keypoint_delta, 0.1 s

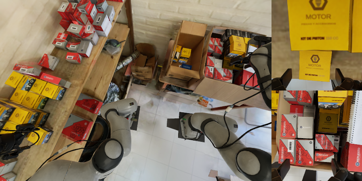R 601 645 328, 4 99 16, 97 0 -24, 86. L -576 555 -92, -1 100 1, 33 -1 95, 88. Camera 1054, -7 96 27, 100 7 0

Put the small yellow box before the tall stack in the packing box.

R500500500495500501504500499 L498490503496501505486499499
